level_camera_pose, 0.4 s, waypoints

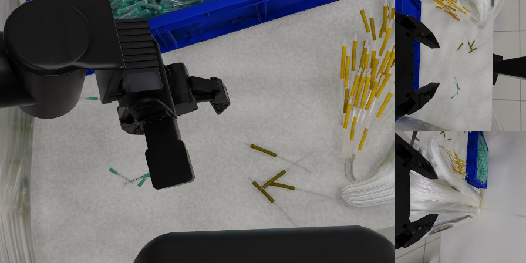R 437 699 103, -26 59 77, 94 -2 34, 103. L -150 752 160, 2 100 -3, -97 2 -25, 103. Camera 866, -17 97 18, 99 17 0
R609675276474559577594498534103 L463688290502600497403502475103

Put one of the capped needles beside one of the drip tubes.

L466694279514598488412507453103
